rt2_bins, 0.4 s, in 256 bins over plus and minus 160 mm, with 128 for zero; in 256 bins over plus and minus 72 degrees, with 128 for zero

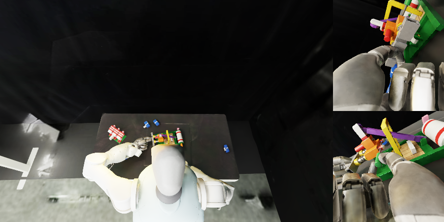R 391 8 71, 97 19 18, 14 -96 25, 11, tips -33 -86 198, -30 -101 197, -18 -76 102, 2 -77 94, 20 -85 82. L 455 120 73, 15 -99 1, 45 6 -89, 0, tips -38 96 187, -39 101 188, -20 77 100, 0 79 94, 18 86 83. Camera -91 25 1366, 54 -2 -84, -2 -100 1

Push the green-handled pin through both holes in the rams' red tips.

0 135 129 127 128 128 128 255 128 128 128 128 128 128 128 128 128 128 128 128 128 128 128 128 128 128 128 128 128 255 128 128 128 128 128 128 128 128 128 128 128 128 128 128 128
